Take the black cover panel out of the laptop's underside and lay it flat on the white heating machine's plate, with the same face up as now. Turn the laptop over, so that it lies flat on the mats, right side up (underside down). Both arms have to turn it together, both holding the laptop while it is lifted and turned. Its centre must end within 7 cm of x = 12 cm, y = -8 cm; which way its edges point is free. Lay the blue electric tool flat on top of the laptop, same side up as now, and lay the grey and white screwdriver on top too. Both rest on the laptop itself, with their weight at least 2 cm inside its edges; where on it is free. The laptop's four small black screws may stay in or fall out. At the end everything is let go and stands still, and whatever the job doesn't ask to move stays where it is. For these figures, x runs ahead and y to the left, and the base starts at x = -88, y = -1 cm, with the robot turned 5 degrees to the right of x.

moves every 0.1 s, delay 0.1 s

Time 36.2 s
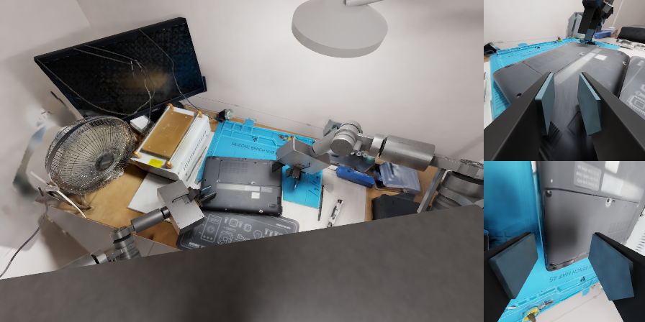C561 R535686342450587505414450507053e618608298 L476685323577533554557501418024e390633235 E491560

R499504499
R498503500 L500501500
R498503500 L500502500
R498503500
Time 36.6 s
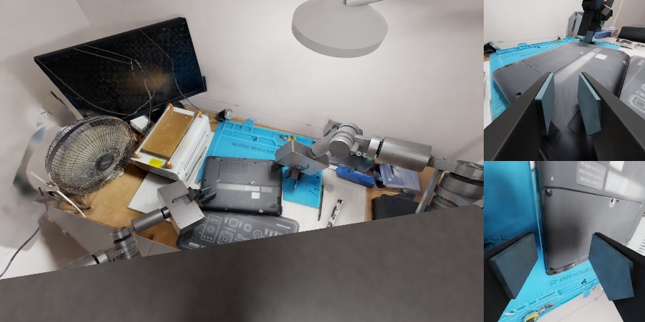C561 R535687342450587505414450507053e617609297 L476685322577533554557501418024e390633235 E491560

R499502500
L500502500
L500503500
L500503500
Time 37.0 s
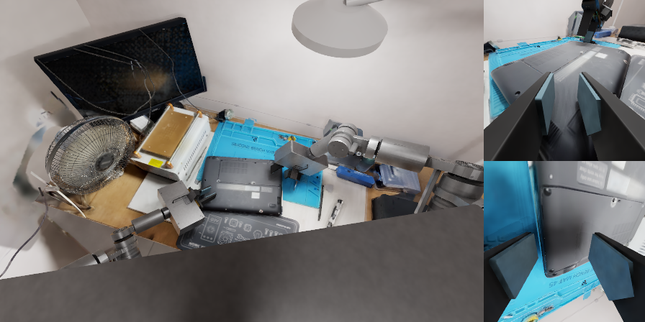C561 R534688342450587505414450507053e616609297 L476686322577533554557501418024e391633235 E491560

L500502500
L500502500
L500502500
L500503500
